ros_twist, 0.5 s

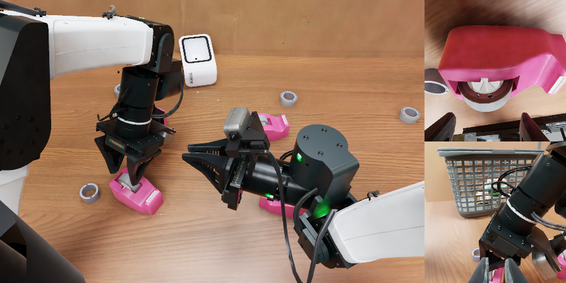R 246 7 179, 32 95 -1, 95 -32 -1, 12. L 277 137 77, -42 25 -87, -52 -86 0, 47. Camera -22 -31 545, 63 1 -78, 2 -100 0

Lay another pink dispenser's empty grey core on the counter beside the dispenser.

right_twist: {linear: {x: 0.000, y: 0.000, z: 0.000}, angular: {x: 0.00, y: 0.00, z: 0.00}}
right_gripper: {position: 0.012}
left_twist: {linear: {x: 0.001, y: 0.000, z: 0.001}, angular: {x: 0.00, y: 0.00, z: 0.00}}
left_gripper: {position: 0.046}
